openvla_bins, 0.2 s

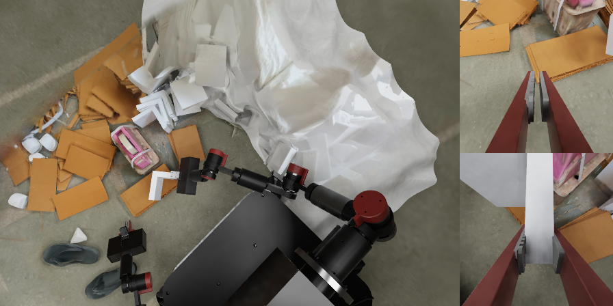R -219 97 1256, -51 7 86, 11 -98 15, 20. L -432 304 1283, -24 -54 81, 95 -30 7, 5. Camera 1433, 0 -14 -99

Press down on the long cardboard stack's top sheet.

103 142 138 127 132 155 31 129 109 160 116 136 143 2
